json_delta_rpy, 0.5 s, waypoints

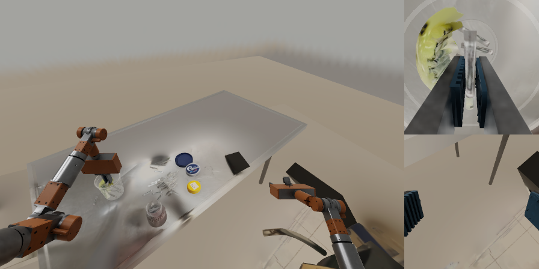R 605 -396 41, 76 -2 -65, -1 -100 2, 88. L 596 452 100, 1 0 -100, 2 -100 0, 8. Base. Camera 58 2 787, 79 0 -61, 0 -100 0

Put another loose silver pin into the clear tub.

{"right": {"position": {"x": -0.6, "y": 0.2, "z": -0.7}, "rotation": {"roll": -0.1, "pitch": 0.1, "yaw": 0.1}}, "left": {"position": {"x": -6.2, "y": 0.9, "z": -37.0}, "rotation": {"roll": -0.2, "pitch": 0.6, "yaw": 0.1}, "grip": 0.01}}
